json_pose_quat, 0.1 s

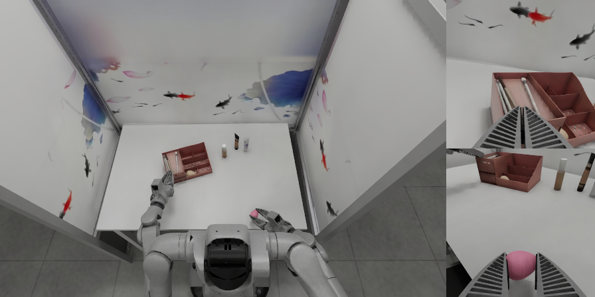R 246 -138 65, 58 57 -58, 70 -71 0, 41. L 462 318 119, 92 -8 -37, -3 -99 14, 2. Camera -183 -6 1360, 54 2 -84, 0 -100 -3
{"right": {"position": [0.246, -0.138, 0.065], "rotation": [0.175, -0.822, -0.336, -0.425], "gripper": 0.041}, "left": {"position": [0.462, 0.318, 0.119], "rotation": [0.068, 0.828, 0.028, 0.555], "gripper": 0.002}}

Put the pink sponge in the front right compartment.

{"right": {"position": [0.255, -0.129, 0.066], "rotation": [0.171, -0.825, -0.329, -0.427], "gripper": 0.034}, "left": {"rotation": [0.068, 0.828, 0.027, 0.556]}}
